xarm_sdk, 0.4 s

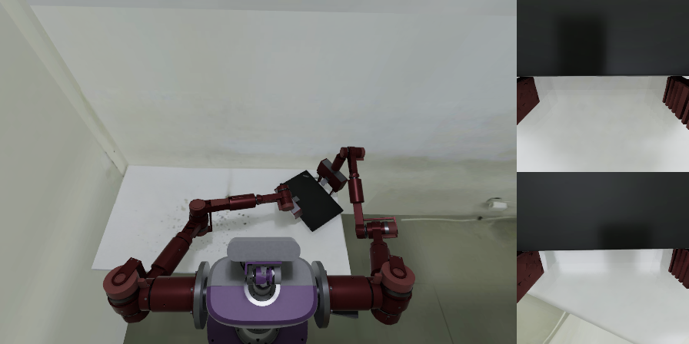R 614 -374 27, -4 8 -100, 84 54 1, 92. L 483 -176 26, 16 -25 -96, -84 -54 0, 92. Camera -138 21 1283, 56 -2 -83, -1 -100 1
right.set_servo_cartesian([613.9, -373.8, 27.4, 179.6, -5.4, 122.8])
right.set_gripper_position(850)
left.set_servo_cartesian([483.0, -176.4, 26.3, 179.9, -17.0, -57.2])
left.set_gripper_position(850)

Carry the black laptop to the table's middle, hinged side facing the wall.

right.set_servo_cartesian([599.1, -366.2, 51.5, 179.9, -6.3, 120.3])
left.set_servo_cartesian([480.0, -171.9, 50.9, 179.5, -17.9, -58.8])
